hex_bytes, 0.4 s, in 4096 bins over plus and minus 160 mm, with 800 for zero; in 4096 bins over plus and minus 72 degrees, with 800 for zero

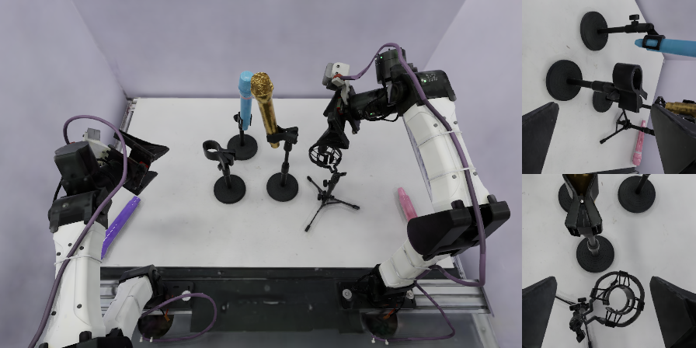R 153 531 458, -80 56 24, 26 -4 96, 91. L -267 586 391, 25 47 85, 51 -81 30, 91. Camera 858, 0 86 52, 100 0 0

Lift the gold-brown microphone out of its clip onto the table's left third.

80F7C77EC81F80F80300072FB388D05E8747A7E00C
